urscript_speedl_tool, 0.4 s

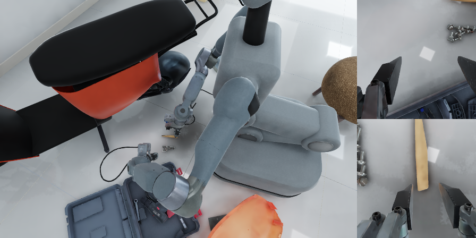R -11 1211 588, -11 99 2, 9 -1 100, 33. L -163 1095 410, 1 85 53, 100 0 -1, 66. Camera 1244, 0 86 51, 100 -1 0

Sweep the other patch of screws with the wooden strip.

speedl(in_tool([0.012, 0.043, -0.103, 0.00, 0.01, -0.01]), a=5) # right
rq_move(0) # right
speedl(in_tool([0.000, 0.000, 0.000, 0.00, 0.00, 0.00]), a=5) # left
rq_move(1) # left
